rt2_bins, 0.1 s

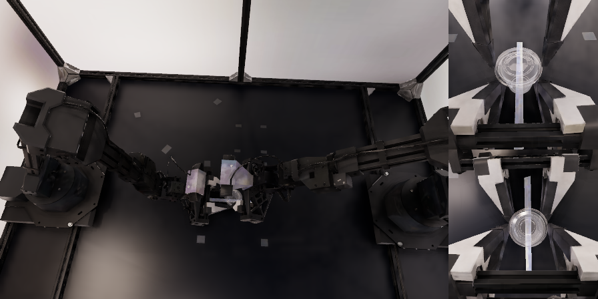R 5 -1 52, 0 48 -88, 100 -1 -1, 45. L 4 11 14, 0 -90 -43, -100 0 -1, 32. Camera -202 17 782, 42 2 -91, 6 -100 0

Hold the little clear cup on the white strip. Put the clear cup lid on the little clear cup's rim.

0 128 128 128 128 128 128 82 128 128 128 128 128 128 133
